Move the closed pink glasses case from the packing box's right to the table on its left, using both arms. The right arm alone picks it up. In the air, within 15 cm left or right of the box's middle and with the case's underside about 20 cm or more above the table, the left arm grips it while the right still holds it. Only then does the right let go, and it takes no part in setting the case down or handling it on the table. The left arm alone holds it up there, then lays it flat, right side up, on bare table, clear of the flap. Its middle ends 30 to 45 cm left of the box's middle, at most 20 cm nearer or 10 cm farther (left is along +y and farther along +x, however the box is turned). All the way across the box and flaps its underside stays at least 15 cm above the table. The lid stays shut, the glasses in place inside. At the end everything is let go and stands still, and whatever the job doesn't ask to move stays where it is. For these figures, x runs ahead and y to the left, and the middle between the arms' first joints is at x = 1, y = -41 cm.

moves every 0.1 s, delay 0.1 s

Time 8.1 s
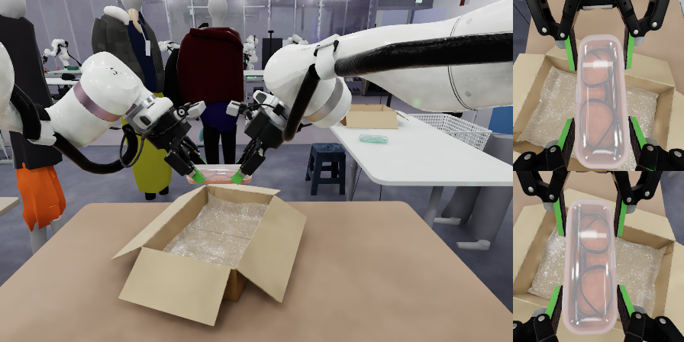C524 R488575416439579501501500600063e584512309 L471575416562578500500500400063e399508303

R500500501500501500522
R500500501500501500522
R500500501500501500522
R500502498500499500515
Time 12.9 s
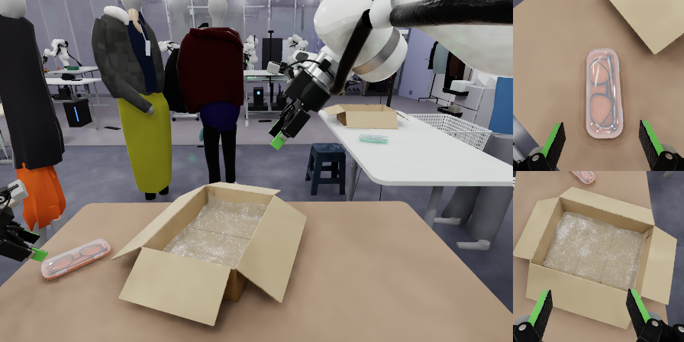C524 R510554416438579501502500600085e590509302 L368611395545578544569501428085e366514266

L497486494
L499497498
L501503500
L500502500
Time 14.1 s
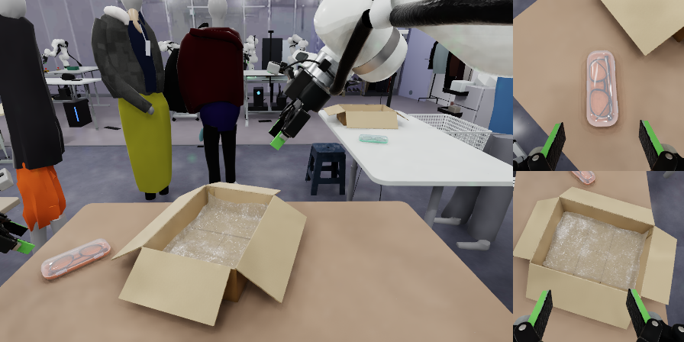C524 R510554416438579501502500600085e590509302 L367607393545579543569500428085e367515260

hold
hold
hold
hold
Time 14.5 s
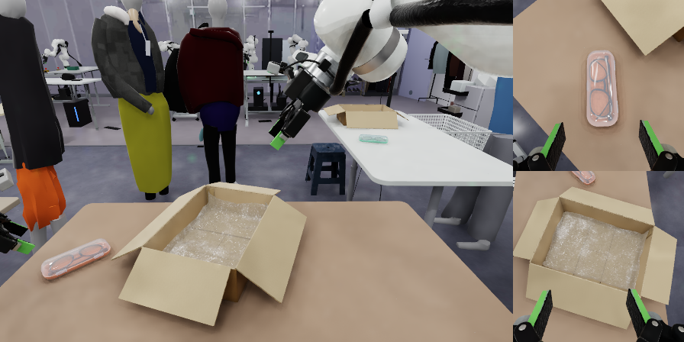C524 R510554416438579501502500600085e590509302 L367607393544579543569500428085e367515260

done
